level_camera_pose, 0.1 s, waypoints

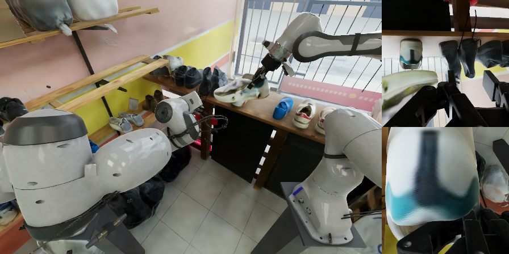R 282 443 779, -48 88 7, -29 -9 -95, 7. L 1 509 720, 30 50 81, -91 -9 39, 42. Camera 720, -3 67 74, 100 4 0
R570611445452588507471491405007 L500627430530550581409491539042

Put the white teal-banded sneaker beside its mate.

R579602448456586527438492422000 L500627430530550581408491539043
